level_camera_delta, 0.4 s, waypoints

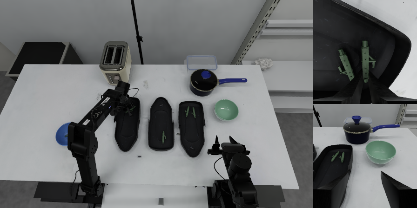R 288 768 197, 4 42 91, 100 0 -4, 59. L -186 881 436, 10 95 30, -41 -23 88, 9. Camera 914, -3 90 44, 100 3 0

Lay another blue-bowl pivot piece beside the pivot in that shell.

R500500500500500500501 L499499501500500501513
